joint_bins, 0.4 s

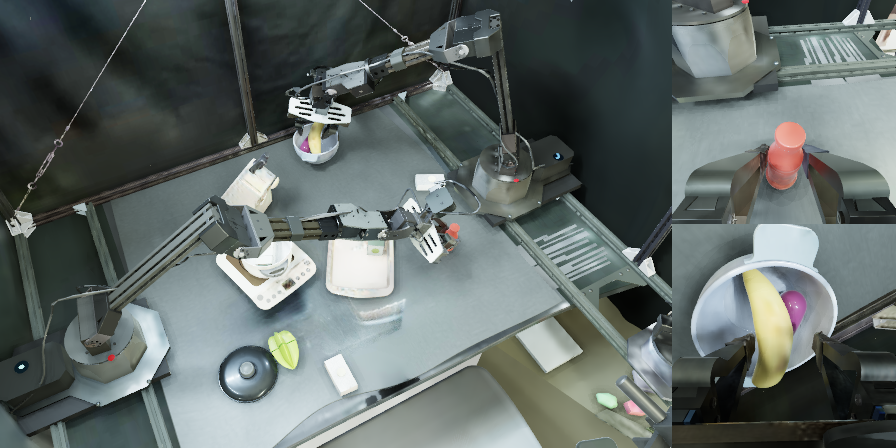R joints -39 18 11 -21 45 95, 339 -132 65, 38 4 -92, 46 85 23, 47. L joints -6 55 -34 1 10 0, -86 -266 47, -11 -84 -53, -99 13 -1, 25. Camera -617 302 1005, 55 -29 -78, -46 -89 0

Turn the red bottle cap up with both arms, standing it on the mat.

127 130 128 127 126 128 192 128 129 128 128 128 128 0
